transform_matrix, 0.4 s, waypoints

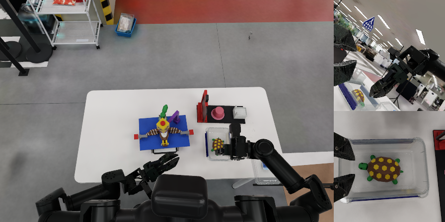R 341 -274 84, 19 10 -98, -9 -99 -12, 27. L 295 -21 210, 47 -88 8, -48 -33 -81, 18. Camera 1 41 1280, 45 -2 -89, -3 -100 1
right matrix: 0.978 -0.092 0.189 0.341 -0.112 -0.989 0.100 -0.274 0.178 -0.119 -0.977 0.084; gripper: 0.027
left matrix: -0.741 -0.478 0.472 0.295 -0.343 -0.335 -0.877 -0.021 0.577 -0.812 0.084 0.210; gripper: 0.018

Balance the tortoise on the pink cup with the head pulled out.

right matrix: 0.974 -0.118 0.193 0.354 -0.139 -0.986 0.096 -0.267 0.179 -0.120 -0.977 0.030; gripper: 0.028
left matrix: -0.741 -0.477 0.472 0.295 -0.344 -0.333 -0.878 -0.021 0.576 -0.813 0.083 0.209
